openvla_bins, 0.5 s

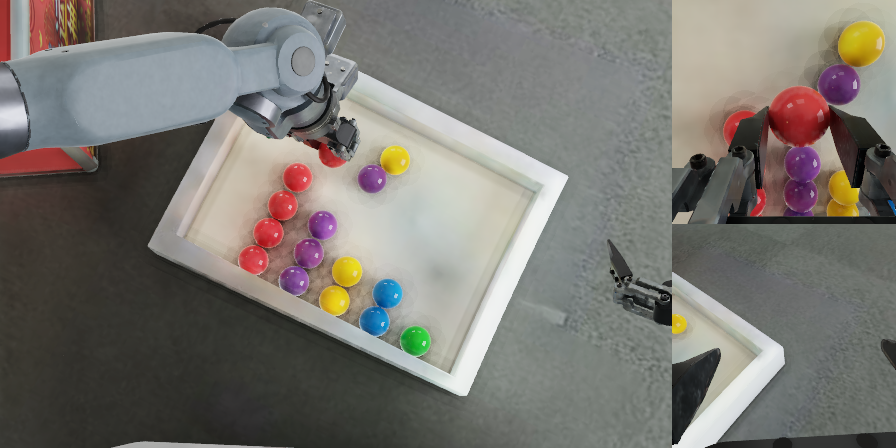R 340 6 963, -18 -67 72, 97 -23 4, 101. L -3 -91 1120, 19 21 96, 90 36 -26, 38. Camera 1188, 0 -19 -98

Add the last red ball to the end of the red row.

128 128 128 128 128 128 255 113 119 151 128 129 134 82
